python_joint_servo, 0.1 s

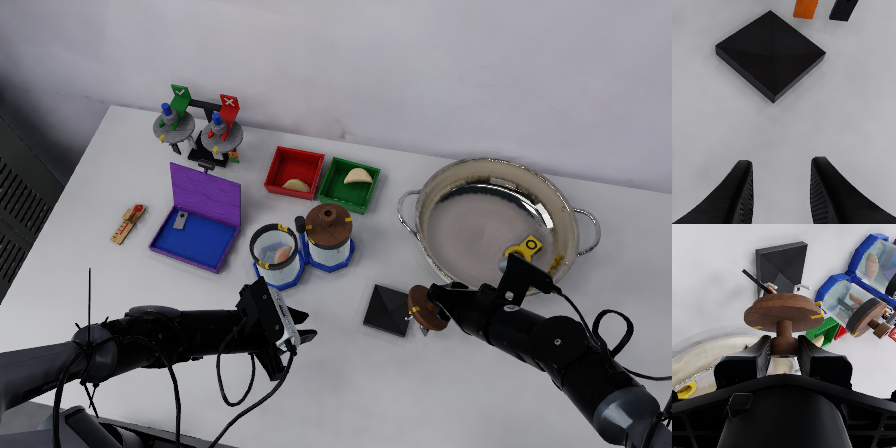R joints 21 80 -37 57 19 -14, 298 -114 114, 47 49 -74, 2 83 56, 26. L joints -24 79 -18 65 -32 -51, 217 79 93, 37 -69 -62, -80 -57 16, 24. Camera 22 -10 796, 47 10 -88, 20 -98 0
right.servo_j([0.369, 1.401, -0.639, 0.986, 0.330, -0.246])
right.gripper.move(0.026)
left.servo_j([-0.414, 1.377, -0.322, 1.139, -0.555, -0.888])
left.gripper.move(0.024)

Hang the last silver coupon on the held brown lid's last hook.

right.gripper.move(0.000)
left.servo_j([-0.170, 1.216, -0.202, 1.108, -0.454, -0.888])
